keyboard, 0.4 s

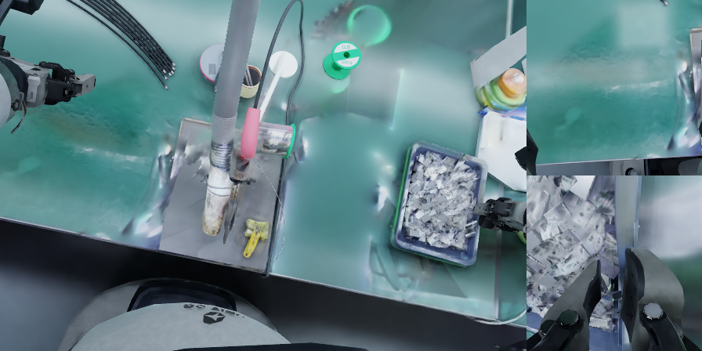R 555 819 168, -29 92 28, 89 36 -26, 12. L -190 579 290, 14 79 60, 97 0 -23, 111. Camera 859, 15 95 26, 99 -15 0

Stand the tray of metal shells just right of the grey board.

R> a2 f5 w1 x1 L> x1
